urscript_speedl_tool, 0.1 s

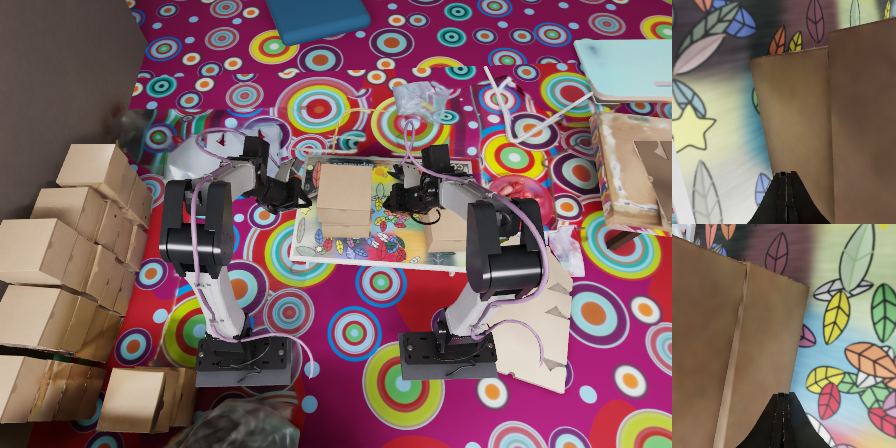R 114 840 485, -56 78 29, 83 54 17, 0. L -90 844 495, 66 74 12, 75 -65 -15, 0. Camera 919, -2 89 46, 100 2 0

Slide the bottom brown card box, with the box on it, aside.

speedl(in_tool([0.000, -0.002, 0.003, 0.00, 0.00, 0.00]), a=5) # right
rq_move(255) # right
speedl(in_tool([0.000, 0.000, 0.000, -0.03, 0.00, 0.00]), a=5) # left
rq_move(255) # left
